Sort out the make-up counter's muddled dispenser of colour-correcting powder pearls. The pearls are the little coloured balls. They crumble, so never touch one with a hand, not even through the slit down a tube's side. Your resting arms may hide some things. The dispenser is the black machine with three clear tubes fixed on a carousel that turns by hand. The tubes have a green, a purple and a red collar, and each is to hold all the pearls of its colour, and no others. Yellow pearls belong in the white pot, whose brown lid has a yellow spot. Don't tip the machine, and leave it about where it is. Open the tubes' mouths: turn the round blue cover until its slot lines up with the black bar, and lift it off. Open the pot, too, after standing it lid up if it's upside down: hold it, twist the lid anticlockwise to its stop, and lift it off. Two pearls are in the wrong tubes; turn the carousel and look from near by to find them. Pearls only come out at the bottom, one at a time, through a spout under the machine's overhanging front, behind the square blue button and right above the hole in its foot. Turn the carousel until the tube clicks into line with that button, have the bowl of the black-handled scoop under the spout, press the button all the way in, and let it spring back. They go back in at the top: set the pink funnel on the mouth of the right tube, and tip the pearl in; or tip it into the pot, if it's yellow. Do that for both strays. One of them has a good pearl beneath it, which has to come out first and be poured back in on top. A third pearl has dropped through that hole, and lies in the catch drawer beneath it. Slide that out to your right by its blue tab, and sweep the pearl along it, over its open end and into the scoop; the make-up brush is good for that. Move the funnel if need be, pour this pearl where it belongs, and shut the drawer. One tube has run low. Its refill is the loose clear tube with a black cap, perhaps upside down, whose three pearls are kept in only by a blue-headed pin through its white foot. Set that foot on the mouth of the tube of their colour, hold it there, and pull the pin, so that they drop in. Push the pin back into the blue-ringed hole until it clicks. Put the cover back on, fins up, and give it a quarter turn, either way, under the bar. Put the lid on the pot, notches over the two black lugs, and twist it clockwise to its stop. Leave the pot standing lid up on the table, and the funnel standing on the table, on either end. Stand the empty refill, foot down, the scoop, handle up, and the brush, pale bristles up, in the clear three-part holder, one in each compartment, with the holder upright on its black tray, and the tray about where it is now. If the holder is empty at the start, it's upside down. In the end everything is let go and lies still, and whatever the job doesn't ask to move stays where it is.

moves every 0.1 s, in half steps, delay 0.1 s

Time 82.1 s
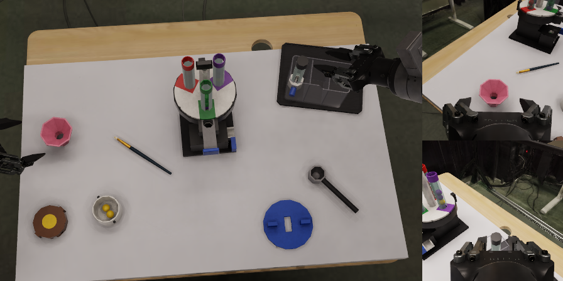C571 R556744378441564549563500577037e637650272 L416764343555571545563500423085e387685223

L519524517500502500500
L521528521
L515520515
L509516511500502500500
L507516512
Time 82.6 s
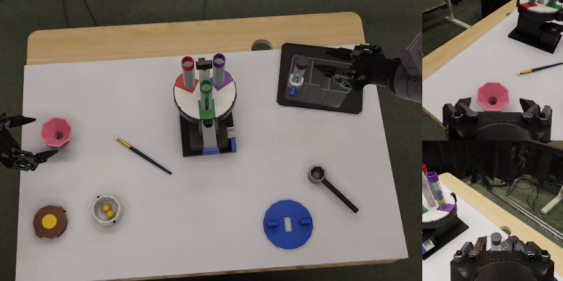C571 R556744378441564549563500577037e637650272 L420770346555571544562500421085e389688228

L511516511
L508512508
L504508508
L504506506
L502506506
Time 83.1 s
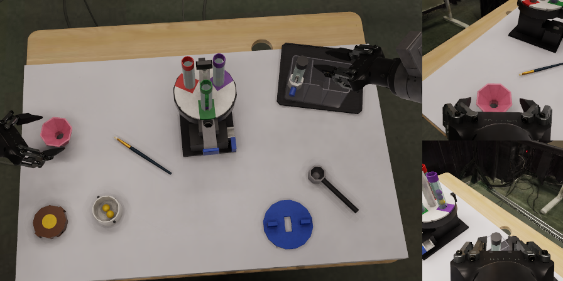C571 R556744378441564549563500577037e637650272 L423773349556571543561500421085e391691231

L504508506500502500500
L506508506
L504508506
L500504502500500500460
L500502500500500500460
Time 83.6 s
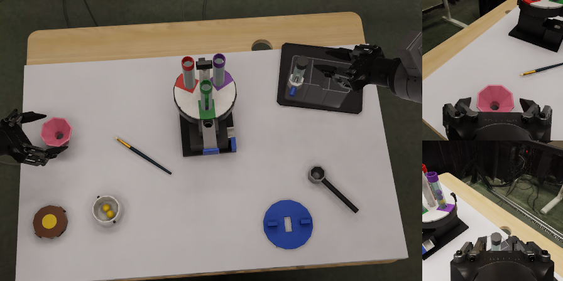C571 R556744378441564549563500577037e637650272 L424775350556571543560500420080e392692233

L500500500500500500460
L500500500500500500460
L500500500500500500460
L498500500500500500460
hold
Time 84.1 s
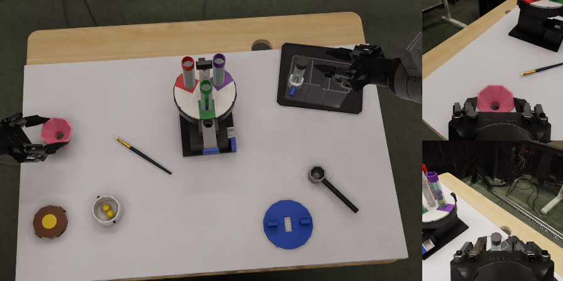C571 R556744378441564549563500577037e637650272 L424775350556571543560500420064e392692232

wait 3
L500484500
L500470500
L506436504500498500490
L514412505
L524394509504496500490
L530390508502494500490
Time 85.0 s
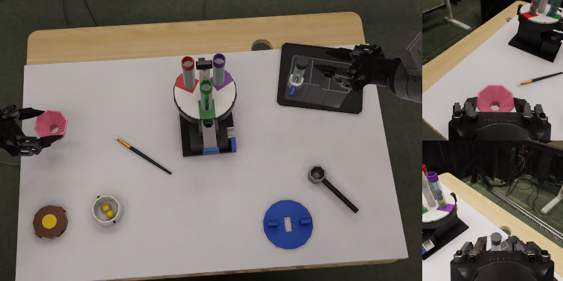C571 R556744378441564549563500577037e637650272 L424762350555571543563499422064e389687230

L536388508502494500490
L536386510504494498490e491484485
L534388506502494500490e493486490
L532392506502494500490
L532388508502494500490
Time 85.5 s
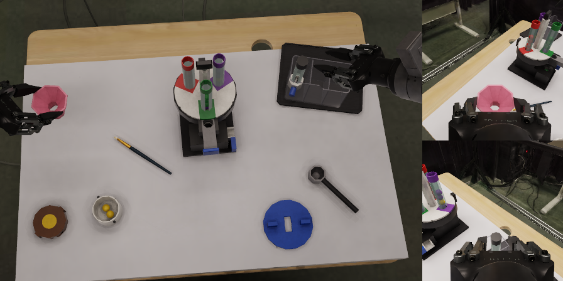C571 R556744378441564549563500577037e637650272 L431734352552571547568499427064e386680226

L530388508502494500490
L536394510504494500490
L538404510502494500490
L542420508500494504490
L549426513502492504490e499376516
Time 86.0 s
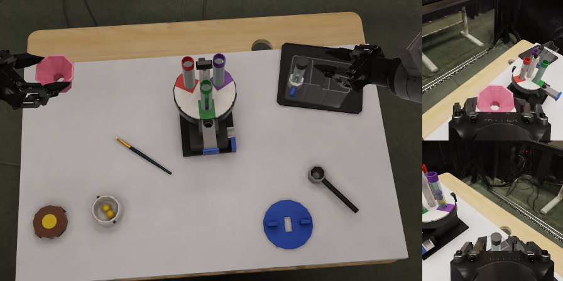C571 R556744378441564549563500577037e637650272 L441709355550570551573498431064e383663228

L559442513502492504490e507398520
L565456513502494502490
L552474509
L552488509500498502490
L561494513500494502490e518462535
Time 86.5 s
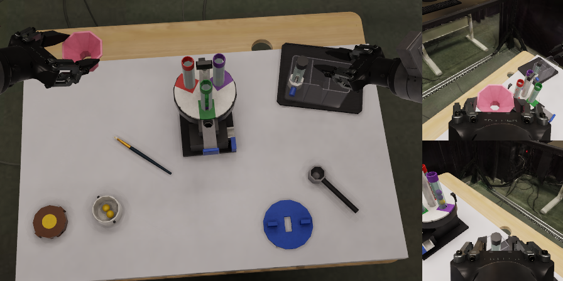C571 R556744378441564549563500577037e637650272 L454698359546570554577499436064e385643234

L572496510
L567498512500498500490
L567500516500494500490
L575502514e530472546
L548502505e523466527
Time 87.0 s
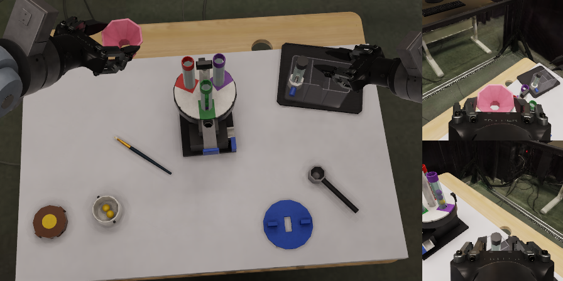C571 R556744378441564549563500577037e637650272 L472697363543570557580500440064e390637244

L540502508500498502490
L553506515500494500490
L575506512498496500490
L567518512498496500490e540472546
L565526513500496500490e544472546
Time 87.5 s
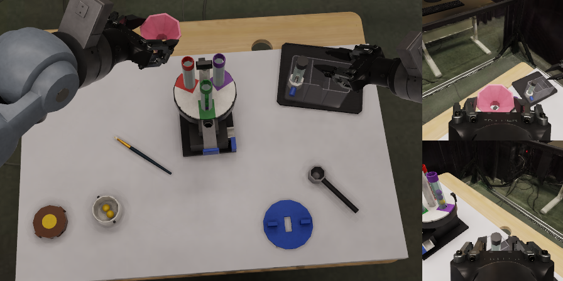C571 R556744378441564549563500577037e637650272 L487698367541571558582499443064e397632254

L551528515500494502490
L549536513500494500490
L549546513
L546548508498496500490e540498538
L528530505e531488526
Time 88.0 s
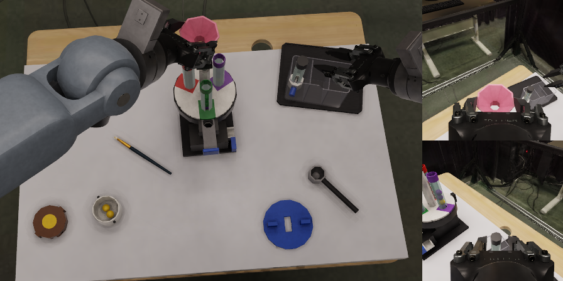C571 R556744378441564549563500577037e637650272 L501707370538571560584500446064e407630265

L518524505
L516524509500496500490
L520528503
L516524501
L510518503
